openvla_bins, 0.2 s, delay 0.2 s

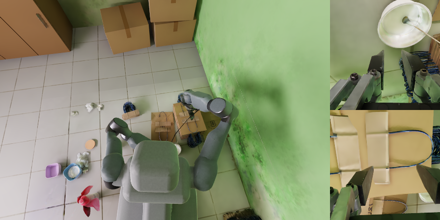R 222 59 1366, 16 53 83, 21 81 -55, 59. L 77 376 1388, 40 22 89, -5 -96 26, 23. Camera 1550, 2 -40 -92

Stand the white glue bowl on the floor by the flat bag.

done
